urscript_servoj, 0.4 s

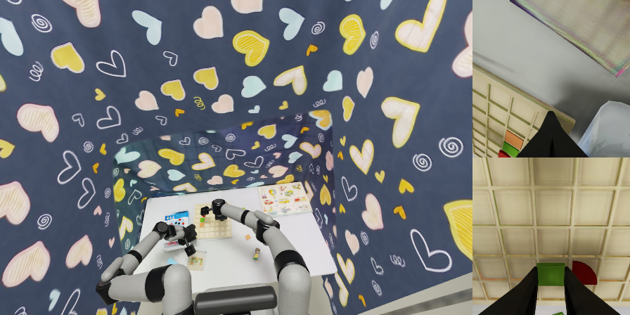R joints -52 -6 -70 -53 -11 50 -60, 498 49 22, 0 0 -100, 100 -2 0, 23. L joints -28 62 -46 -100 -58 -41 -32, 398 198 18, 15 -36 -92, -28 88 -39, 0. Camera -87 -1 1164, 67 -4 -74, -8 -100 -1
servoj([-0.9102, -0.1132, -1.2136, -0.9239, -0.1858, 0.8708, -1.0483]) # right
rq_move(189) # right
servoj([-0.4935, 1.0817, -0.8079, -1.7450, -1.0124, -0.7217, -0.5612]) # left
rq_move(255) # left

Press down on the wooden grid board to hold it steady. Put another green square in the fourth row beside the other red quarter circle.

servoj([-0.9102, -0.1140, -1.2130, -0.9211, -0.1867, 0.8697, -1.0483]) # right
rq_move(151) # right
servoj([-0.4911, 1.0829, -0.8126, -1.7453, -1.0122, -0.7198, -0.5679]) # left
